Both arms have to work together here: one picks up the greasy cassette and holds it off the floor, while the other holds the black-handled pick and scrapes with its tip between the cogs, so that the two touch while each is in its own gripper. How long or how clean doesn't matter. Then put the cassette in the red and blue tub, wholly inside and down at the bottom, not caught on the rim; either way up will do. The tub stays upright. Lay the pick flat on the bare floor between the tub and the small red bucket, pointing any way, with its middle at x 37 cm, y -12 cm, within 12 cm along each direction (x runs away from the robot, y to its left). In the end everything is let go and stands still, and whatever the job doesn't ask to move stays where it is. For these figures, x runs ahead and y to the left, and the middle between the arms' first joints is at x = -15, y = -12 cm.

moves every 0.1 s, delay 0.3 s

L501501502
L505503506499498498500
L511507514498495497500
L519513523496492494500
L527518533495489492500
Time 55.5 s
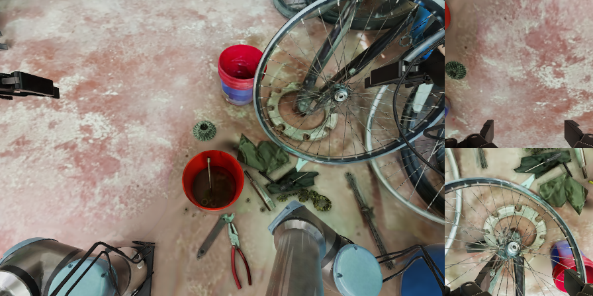C565 R588585331496588547400499494087 L404586322499588548400501496088

L535525542493486490500
L544532549492483488500
L552539555490479487500
L560547558489477487500
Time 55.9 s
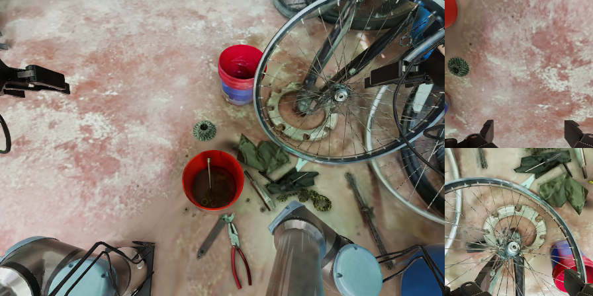C565 R588585331496588547400499494087 L408589327500589545401505490088

L567555560487474487500
L573563560486472487500
L577571558485470488500
L581579555485468489500
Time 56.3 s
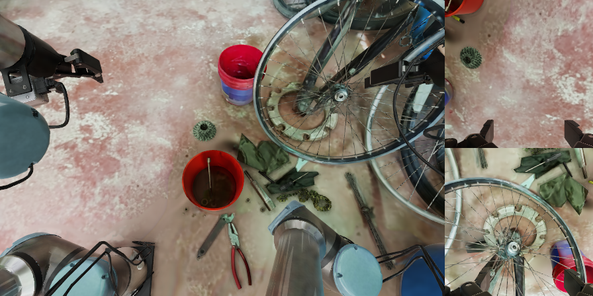C565 R588585331496588547400499494087 L422599341502593537405514471088

L583585550485467490500
L584590544485467492500
L565570531488475494500
L564573526489475496500
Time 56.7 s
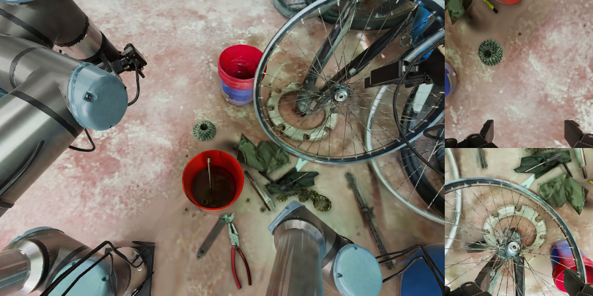C565 R588585331496588547400499494087 L440616355504596526418518446088

L563576521489475497500
L566583518488473498500
L566587514488472498500
L564587509488473499500
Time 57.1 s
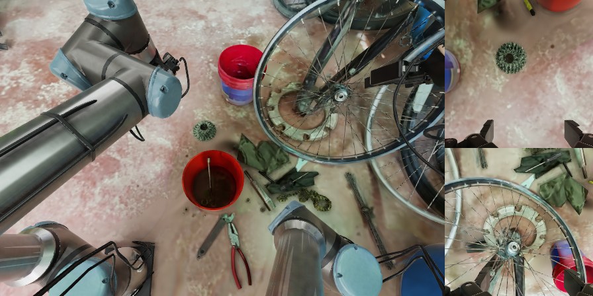C565 R588585331496588547400499494087 L455633362504598518431515429088

L558583505489475500500
L551576501491477501500
L543566499492480501500
L534554498494484502500
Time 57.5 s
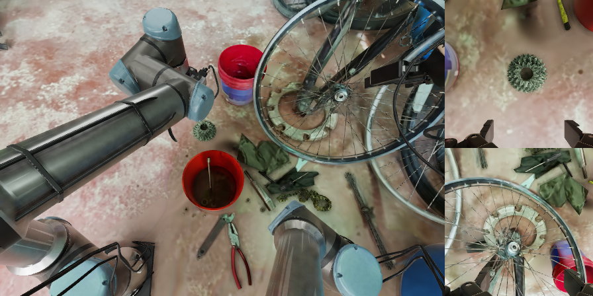C565 R588585331496588547400499494087 L471653366503600508449509414088

L525540498496489501500
L516526498497493501500
L509515499499496500500
L505508499
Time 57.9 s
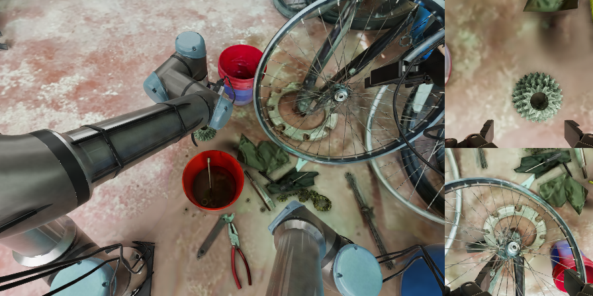C565 R588585331496588547400499494087 L482670366500600501466501406088

L503504500
L502502500
L501502499
hold
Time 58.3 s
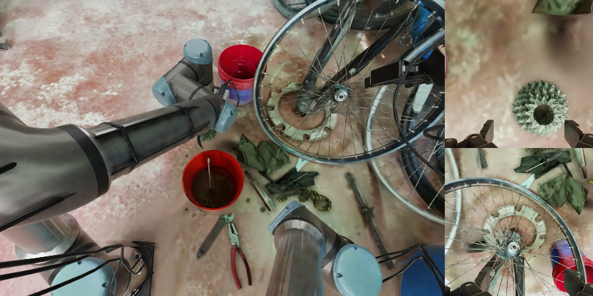C565 R588585331496588547400499494087 L484674366500600500469500405088

R500502500
R499509500499503502500
R497519500497506504500
R494532500494510506500
R491546499492514509500
R488559497490518511500
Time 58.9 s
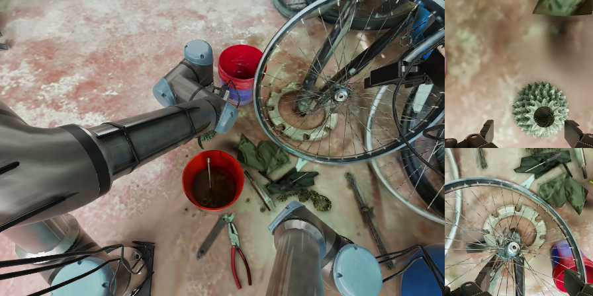C565 R588586331496588547400498495087 L485674365500600500470501405088

R485571494488521512500
R482581491486525512500
R478589487484527512500
R475595482483530512500
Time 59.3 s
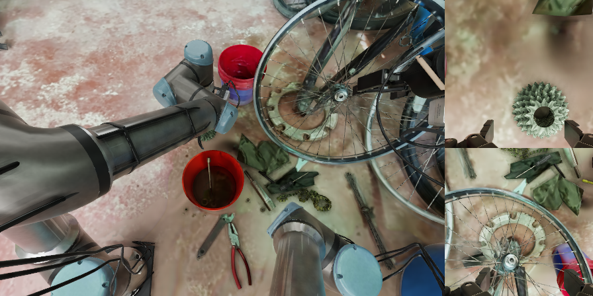C565 R586597330494591542401490508087 L485674365500600500470500405088

R472599477482532511500
R469601471482533509500
R468601465482533507500
R468599460482533505500
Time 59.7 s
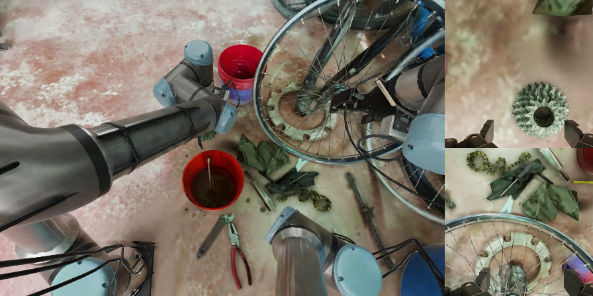C565 R581616328493594532406483529087 L485674365500600500470500405088

R469595455483533503500
R470589452483532501500
R473582451485530500500
R476574451486527499500
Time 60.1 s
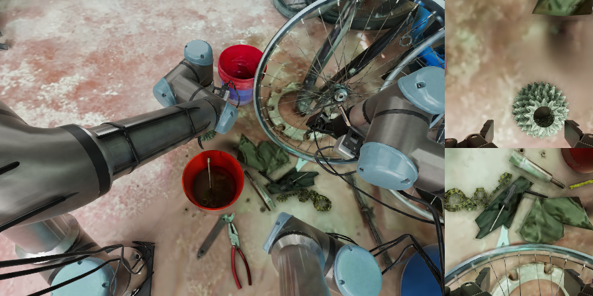C565 R573643319494598518421484559087 L485674365500600500470500405088

R479564454488524498500
R483554458490521497500
R487543465492517497500
R491531474495512497500
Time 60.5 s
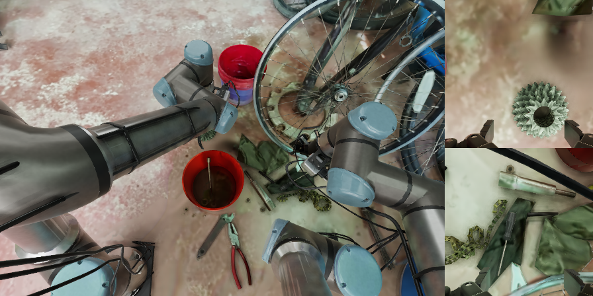C565 R566662308497600507437493578087 L485674365500600500470500405088

R495520483497508498500
R497511490498505499500
R498506495
R499503497
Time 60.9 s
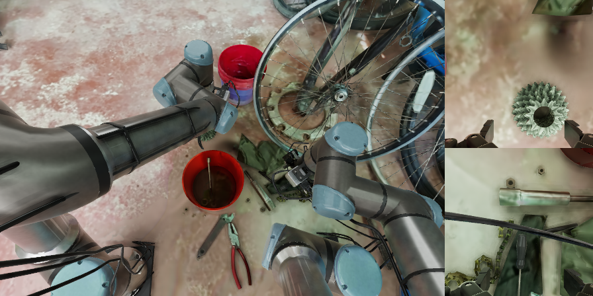C565 R563672300500600501448499586087 L485674365500600500470500405088

R500502499
R500501499
hold
hold
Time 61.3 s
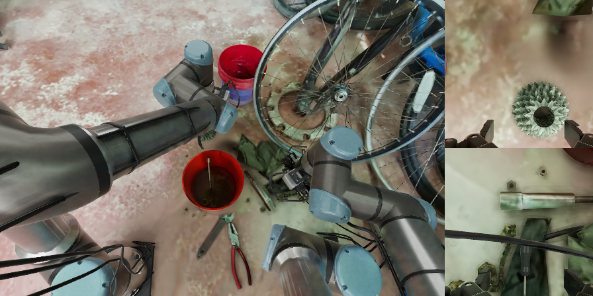C565 R563673299500600500450500587087 L485674365500600500470500405088

hold
R496502498500499500460 L500502501500500500462
R493504495500499500460 L501505502500500500462
R489506493500498500460 L501507503500500500462
R487508492 L502509503
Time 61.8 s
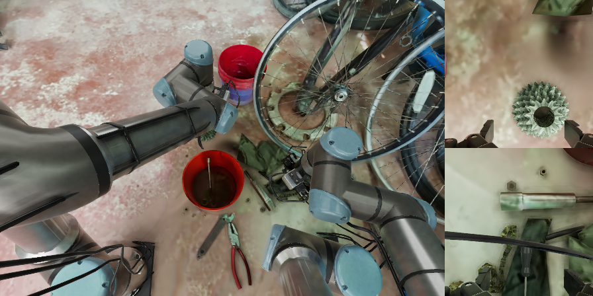C565 R563673299500600500450500587087 L485674365500600500470500405088

R489510494500498500466 L501514502499500501476
R492512496501499500482 L501516501499500501490
R495513498500499500491 L500519501
R498511499500499500491 L500517500
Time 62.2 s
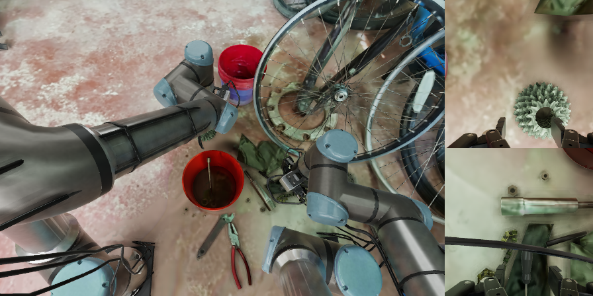C565 R560675297500600500449500586047 L485675366501600501470501405049

R499511499 L500517500
R499510500 L499517499
R500510500 L499516499
R500509500 L499516499
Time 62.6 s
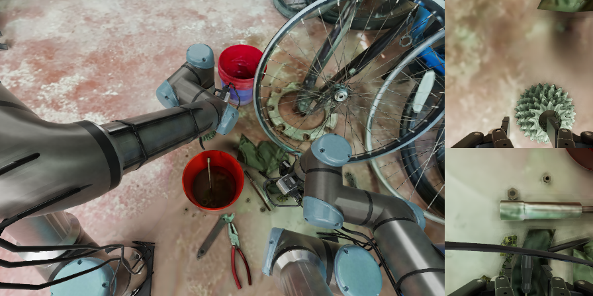C565 R559678296500600500449500586038 L485679367500600500470500405050

R500509500 L499515498
R500507500 L499512498
R500507500 L499511498
R500506500 L499511499
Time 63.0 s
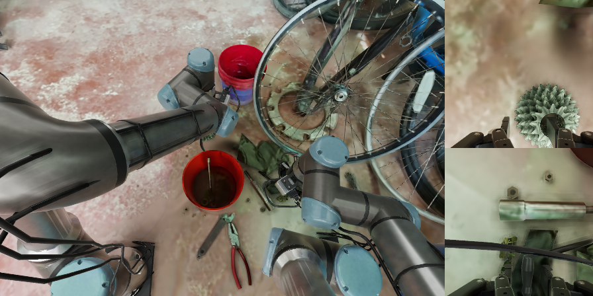C565 R559680296500600500449500586038 L485682367500600500470500405050

R500506501 L499511499
R500505501 L499510499
R500505501 L499510499
R500504500 L499509499
